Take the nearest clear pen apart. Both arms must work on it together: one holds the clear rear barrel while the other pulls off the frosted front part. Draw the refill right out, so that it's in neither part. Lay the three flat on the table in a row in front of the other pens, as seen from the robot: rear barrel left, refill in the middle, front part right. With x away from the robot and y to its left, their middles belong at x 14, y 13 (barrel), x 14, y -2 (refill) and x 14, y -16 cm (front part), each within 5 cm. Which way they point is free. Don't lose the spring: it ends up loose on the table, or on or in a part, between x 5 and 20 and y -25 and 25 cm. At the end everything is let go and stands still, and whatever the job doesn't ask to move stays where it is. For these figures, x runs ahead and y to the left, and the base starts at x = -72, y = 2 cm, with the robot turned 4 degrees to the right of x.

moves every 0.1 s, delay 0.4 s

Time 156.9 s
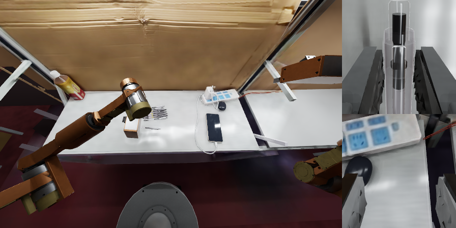C561 R601570324499582558600500501026e609588248 L460626297478598499501501600010e412585250 E500547

R496502501499501502500e498501500
R491505502498503504500e496501500
R486508503498504506500e493502499
R482511503497505507500e491503498
R478513503496506508500e489503499
R474514504496507509500e487503499
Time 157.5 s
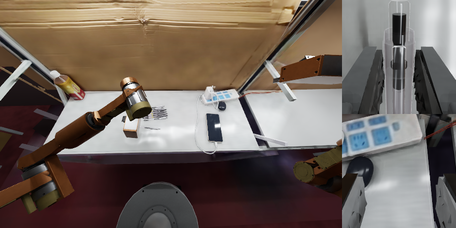C561 R600571324498582557600503499026e608588248 L460626297478598499501501600010e412584250 E500547

R470516504495508511500e485504498
R467518503494509512500e483503498
R463519502493509512500e482503498
R460520500492510512500e481503498
R458521499491511512500e480503498
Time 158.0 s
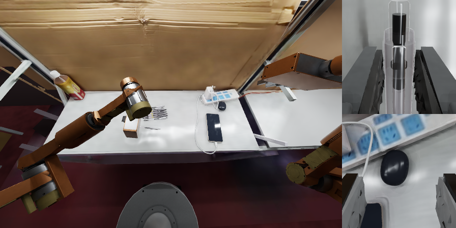C561 R588578326492585552597519485026e602590248 L460626297478598499501501600010e412584250 E500547

R455522498490512512500e479503497
R453522497490513512500e478502497
R452522495489514512500e478502496
R450522492488514511500e477502496
R449521490488514510500e477501496
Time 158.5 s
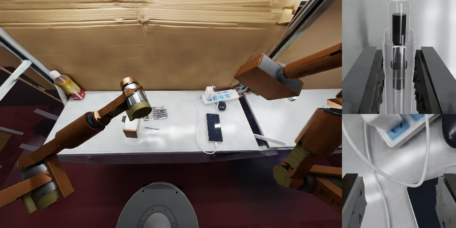C561 R567589326482589541584536460026e592591247 L460626297478598499501501600010e412584250 E500547

R450520488488514510500e478501495
R450520486488514509500e478501494
R450520484487514507500e477500494
R451519483487514506500e478500495
R453517482488514506500e479500494
